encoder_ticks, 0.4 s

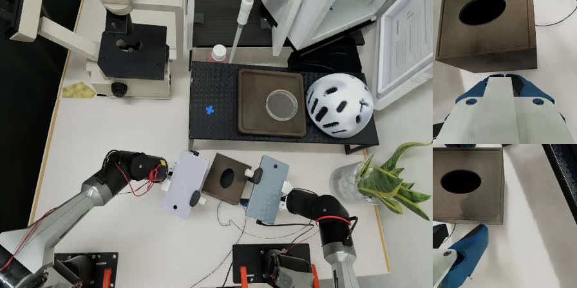R joints -15 63 -31 37 54 38, 208 -203 58, 24 44 -86, 93 -37 6, 56. L joints -38 102 -64 -38 42 -118, 260 -55 47, 0 -62 -79, -88 38 -30, 0. Camera 152 -5 854, 24 -13 -96, -3 -99 13
1877,2761,1697,2467,2660,2476,56,1612,3213,1323,1611,2523,710,0

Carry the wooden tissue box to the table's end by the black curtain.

1872,2773,1699,2476,2670,2470,56,1619,3216,1323,1612,2528,711,0
